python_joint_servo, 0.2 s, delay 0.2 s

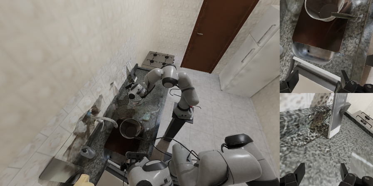R joints 23 34 -17 -115 -72 130 106, 630 -412 86, 26 -81 -53, -72 -53 45, 69. L joints 22 -51 11 -160 -14 118 110, 313 412 313, 30 -25 -92, -93 -28 -23, 80. Camera 232 484 1150, 21 -60 -77, -94 -34 1
right.servo_j([0.395, 0.591, -0.301, -2.000, -1.260, 2.261, 1.854])
right.gripper.move(0.069)
left.servo_j([0.377, -0.894, 0.196, -2.796, -0.252, 2.053, 1.916])
left.gripper.move(0.080)

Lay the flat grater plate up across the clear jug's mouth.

right.servo_j([0.391, 0.825, -0.354, -1.774, -1.255, 2.128, 1.985])
right.gripper.move(0.068)
